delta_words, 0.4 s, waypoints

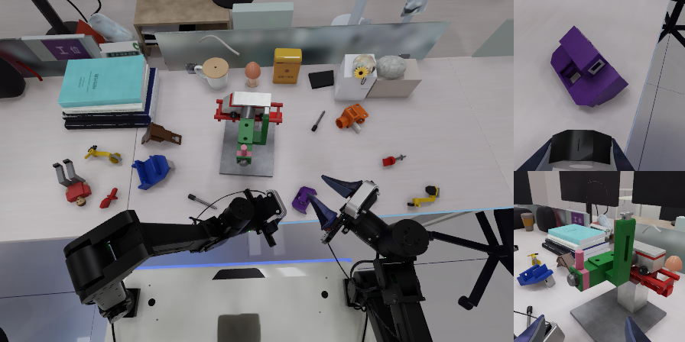R 141 545 192, -74 0 67, 67 4 74, 53. L 74 754 194, 79 50 36, 42 0 -91, 36. Camera 793, 1 92 39, 100 -1 0

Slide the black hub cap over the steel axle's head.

R right 0 tipaway 0 open 1 L left 30 up 21 away 9 tipnear 2 ccw 3 tipleft 12 close 36
